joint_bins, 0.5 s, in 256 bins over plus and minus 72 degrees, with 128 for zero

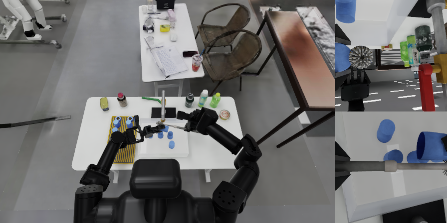R joints -58 -42 72 -90 -10 47 60, 499 -175 130, 4 30 -95, 99 -14 -1, 15. L joints -24 18 -25 -67 94 54 -12, 491 -13 154, 33 -93 -15, -3 -17 98, 37. Camera -7 -29 1252, 49 -1 -87, -1 -100 1

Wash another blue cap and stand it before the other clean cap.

132 115 127 130 127 112 129 0 128 128 128 128 128 128 128 52
